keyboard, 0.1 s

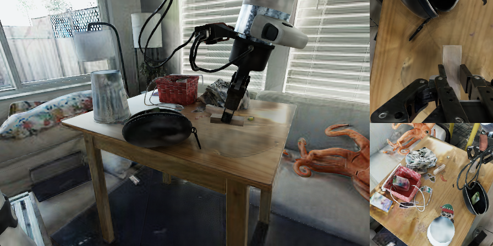R 95 167 448, -24 96 11, 32 -3 95, 24. Camera 231, -1 38 92, 100 2 0

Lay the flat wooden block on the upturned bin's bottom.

> a13 r10 w7 q2 x23
